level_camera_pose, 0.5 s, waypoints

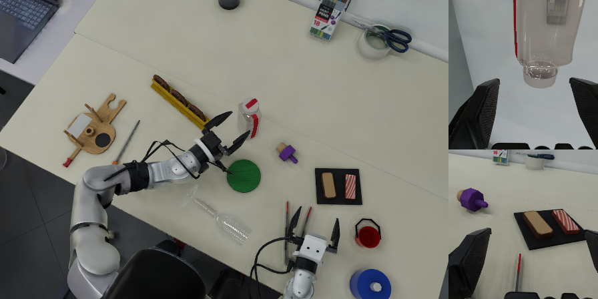R 220 872 128, 35 12 93, 94 -10 -34, 82. L 29 801 338, 76 -4 65, -65 2 76, 59. Camera 940, 0 95 32, 100 0 0
R555718282535512593594490466082 L507700335576496565435502576059

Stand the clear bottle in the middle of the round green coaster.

L507697336575492566434501575058
